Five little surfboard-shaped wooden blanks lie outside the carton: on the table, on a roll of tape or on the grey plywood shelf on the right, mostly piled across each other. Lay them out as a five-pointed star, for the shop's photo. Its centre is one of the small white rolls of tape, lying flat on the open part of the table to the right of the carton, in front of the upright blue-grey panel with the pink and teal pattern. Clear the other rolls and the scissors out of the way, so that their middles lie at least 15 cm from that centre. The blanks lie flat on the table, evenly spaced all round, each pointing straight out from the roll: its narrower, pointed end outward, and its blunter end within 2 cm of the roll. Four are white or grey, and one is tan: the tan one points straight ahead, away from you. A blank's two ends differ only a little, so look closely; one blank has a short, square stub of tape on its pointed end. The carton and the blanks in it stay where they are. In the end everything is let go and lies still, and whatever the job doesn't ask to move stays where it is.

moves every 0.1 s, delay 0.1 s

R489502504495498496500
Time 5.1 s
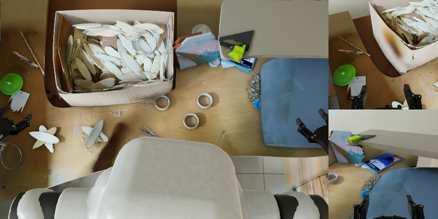C575 R608721304461527588592502539070e584685184 L389720307530557577593501463071e411682184

R477504508490495492500
R468504512490493491500
R467505513490492491500
R466505513491492492500
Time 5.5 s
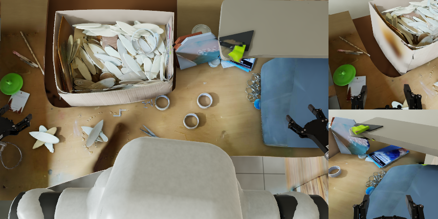C575 R600724308460542581590499545070e587683183 L389720307530557577593501463071e411682184

R466504514492492492500
R466506514493492493500
R466505515494492494500
R467505515494492494500
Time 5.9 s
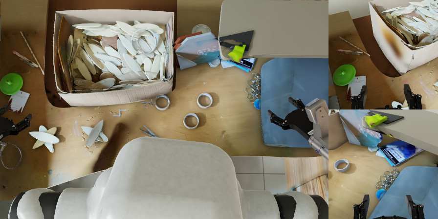C575 R587727313458556571584495554070e595681187 L389720307530557577593501463071e411682184

R466504515495491494500
R466505514496491495500
R467506514496492495500
R467507513495492495500
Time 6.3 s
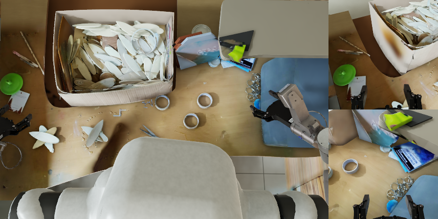C575 R574730318455565561578494563070e605682197 L389720307530557577593501463071e411682184

R466506513495492495500
R466506512496492495500
R466506511497491495500
R466507510496491495500
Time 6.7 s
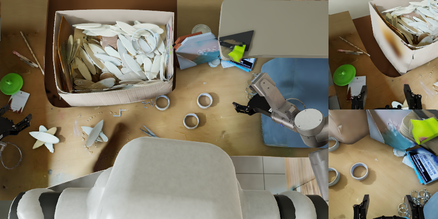C575 R560734322454573551570495571070e612684211 L389720307530557577593501463071e411682184

R468507510495492495500
R468507508496492495500
R469507507496492495500
R482503505498495497500
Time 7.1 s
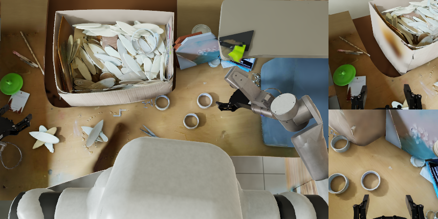C575 R547738324455580539561496579070e615687227 L389720307530557577593501463071e411682184

R484503505498496498500
R482508501496496497500
R480506501497495498500
R487503502498497499500
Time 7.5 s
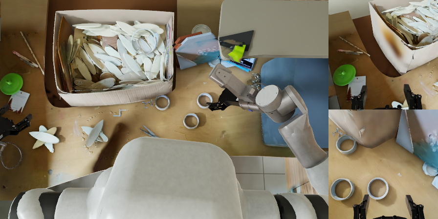C575 R540741325456584532556498583070e614690237 L389720307530557577593501463071e411682184

R491504501498498499500
R493506500499498499500
R493506500499498499500
R494506500e500499509
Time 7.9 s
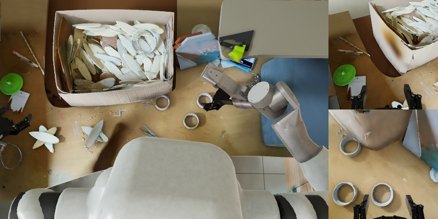C575 R536743325456585529553499585070e612692241 L389720307530557577593501463071e411682184

R495505500499499499500
R497504500
R497503500499499499500
R496504500
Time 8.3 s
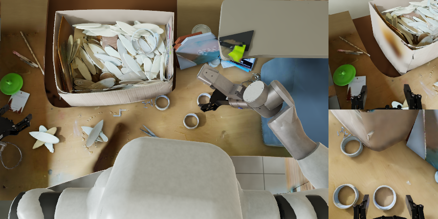C575 R534745325456586527552500585070e612692244 L389720307530557577593501463071e411682184

R497504500499499499500
R499502500
hold
hold
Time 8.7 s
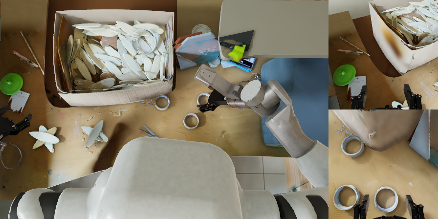C575 R533746325457587525551500586070e612692245 L389720307530557577593501463071e411682184

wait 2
R500504499
R501507497
R500509497
R500508498
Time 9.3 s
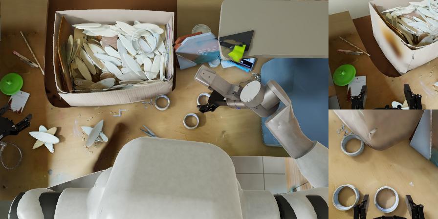C575 R533747324457587525551500586070e611692245 L389720307530557577593501463071e411682184

R500507499
R500507500
R500507500
R499506499500500500460
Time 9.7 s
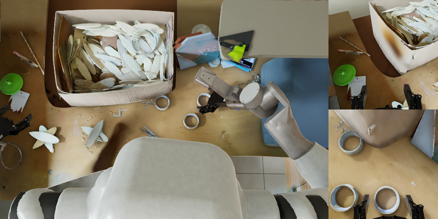C575 R534750324457587525551500586070e611693244 L389720307530557577593501463071e411682184

R499505499500500500460
R500503499500500501460
R500502499500500500460
R501503498499500500460
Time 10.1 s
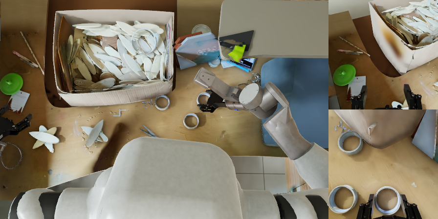C575 R533751324456586526551500586051e611693244 L389720307530557577593501463071e411682184

R501502498499500500460
R501502499
R501502499
R501502499
R501502498
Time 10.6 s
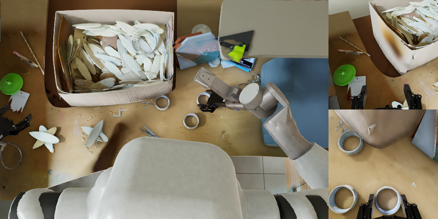C575 R533751324456586525551500586051e611693244 L389720307530557577593501463071e411682184

R501502498
R502491496
R504479493
R507474486499499502490
R511476478498499503490
R512493476499500500490
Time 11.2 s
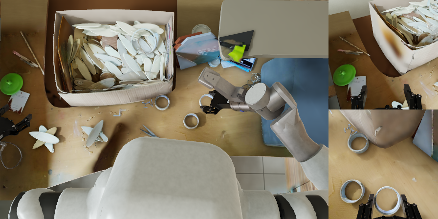C575 R535743320455586523550503586051e614690241 L389720307530557577593501463071e411682184

R508506479501500498490
R504510480
R503506487501500499490
R502507492
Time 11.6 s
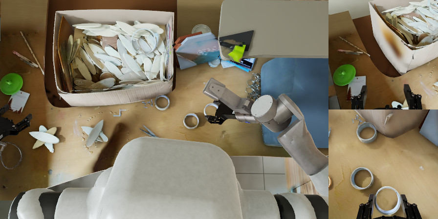C575 R538745312456587524551502586051e617686234 L389720307530557577593501463071e411682184

R501508496
R501508497
R501508497
R500507497e503496499
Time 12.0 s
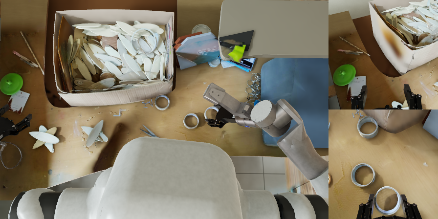C575 R539748311456587524551501586051e618685232 L389720307530557577593501463071e411682184

R500506498e503496500
R501505498
R500504499
R500504498
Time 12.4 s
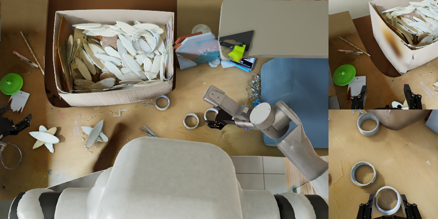C575 R539750310456587524551501586051e618684231 L389720307530557577593501463071e411682184

R500502499
hold
hold
hold
R500500500501500500520
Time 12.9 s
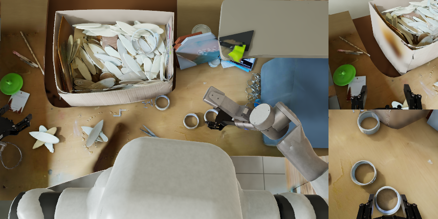C575 R539751309456587524551501586051e618684231 L389720307530557577593501463071e411682184

R500499500501500500520
R498489500500499500516
R497478501499497500500
R489475501499491501500
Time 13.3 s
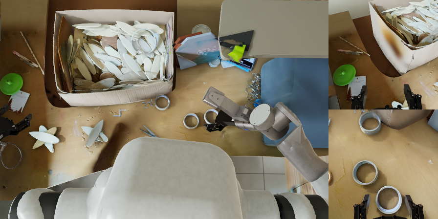C575 R539749309456587523550502587069e619684232 L389720307530557577593501463071e411682184

R483478501499486502500
R478487498501483501500
R478493498503483500500
R486497498501490500500
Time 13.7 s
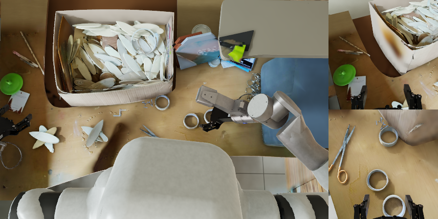C575 R531742307451586513531503595069e619682240 L389720307530557577593501463071e411682184

R488499499502492500500
R486501496502490499500
R485501495502490500500
R490500499502493500500
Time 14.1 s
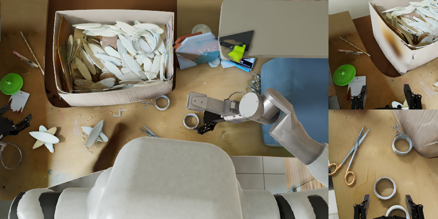C575 R526743305450586508517501599069e618684246 L389720307530557577593501463071e411682184

R494503500500495500500
R494504501500495500500
R495504502500495500500
R495503501500495500500
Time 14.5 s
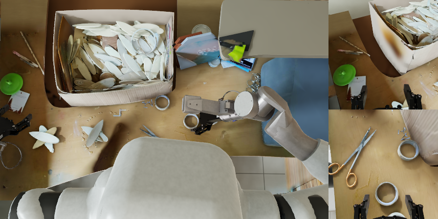C575 R523744305450586504509500600069e617685249 L389720307530557577593501463071e411682184

R496503502500496500500
R496503501500496500500
R496503502500496500500
R497501501
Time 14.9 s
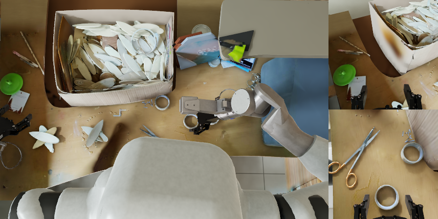C575 R522746305450587501502501600069e615686251 L389720307530557577593501463071e411682184

hold
hold
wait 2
R500503500
R500507499
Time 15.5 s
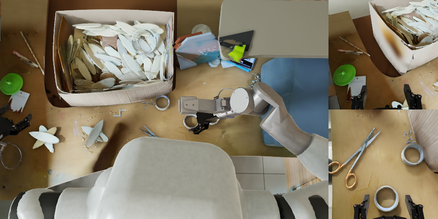C575 R521746306450587500501500600069e615686252 L389720307530557577593501463071e411682184

R500509499
R500508499
R500507499
R500507499
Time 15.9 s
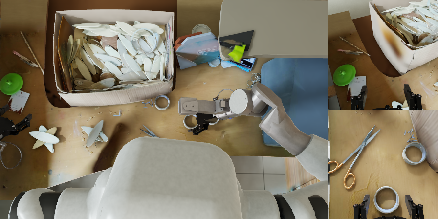C575 R521749306450586500501500600069e615687252 L389720307530557577593501463071e411682184

R500507499
R500506499500500500460
R500505499500500500460
R500503500500500500460
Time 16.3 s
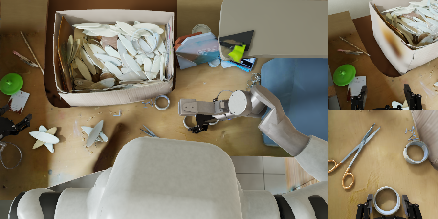C575 R521751305450586500501500600054e614687251 L389720307530557577593501463071e411682184

R501503500500501500460
R501503499500501500460
R501502499499501499460
R502502499
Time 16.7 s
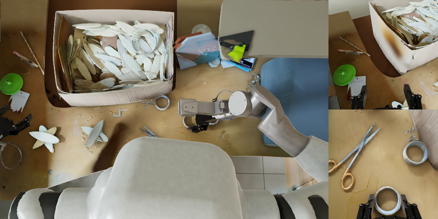C575 R521751306449586501501500600051e614688251 L389720307530557577593501463071e411682184

R502502499
R502502499
R501502499
R501502499
R501502499
R500491499500498500490
R499480499499497500490
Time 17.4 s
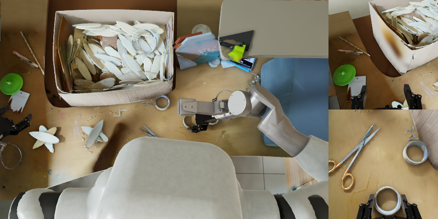C575 R521750305450587500501501600051e614688252 L389720307530557577593501463071e411682184

R492475502500491500490
R486476504500486501490
R481484503500483501490
R479491502501483501490
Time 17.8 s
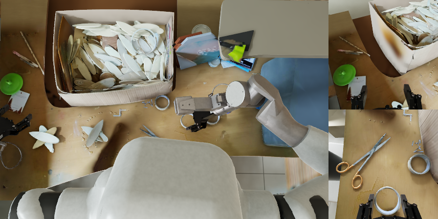C575 R517743304451586490485503599051e612687259 L389720307530557577593501463071e411682184

R477495501502482502490e488493533
R476496500502482502490e488490534
R477499502503482500490
R475500502503482500490
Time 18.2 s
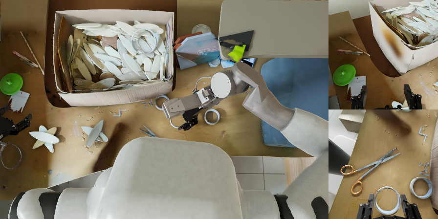C575 R508741303453586478460501592051e606685272 L389720307530557577593501463071e411682184

R476505503501485500490
R480509504500488500490e480490529
R485509504500490499490e485485527
R494504505501494499490
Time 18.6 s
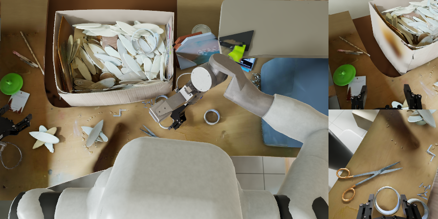C575 R499744304459586470442501581051e597685282 L389720307530557577593501463071e411682184

R496505503
R497508501500499500490
R497508500e499488510
R497507499e500484512
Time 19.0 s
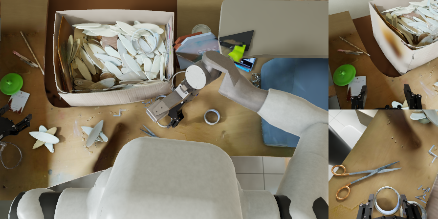C575 R498747305460586469438500579051e595683286 L389720307530557577593501463071e411682184

R501506503501499499490
R500505502
R498504501500499500490
R498505501e498489508
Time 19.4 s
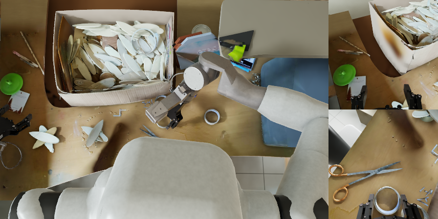C575 R497749305461587468438501578051e594679289 L389720307530557577593501463071e411682184

R498503500e500486509
R501501502
hold
hold
